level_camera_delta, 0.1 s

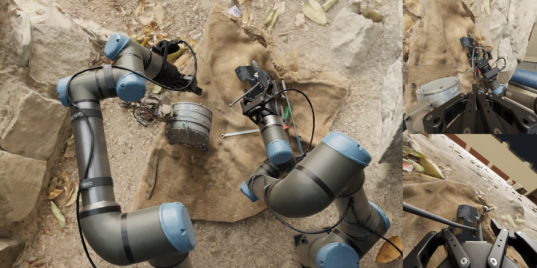R 192 1363 338, -18 45 87, 75 -52 42, 85. L -11 1206 272, 72 66 -23, 67 -74 -3, 0. Camera 1439, 0 99 11, 100 0 0

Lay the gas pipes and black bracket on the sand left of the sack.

R500502502500500500499 L500500500500500500500
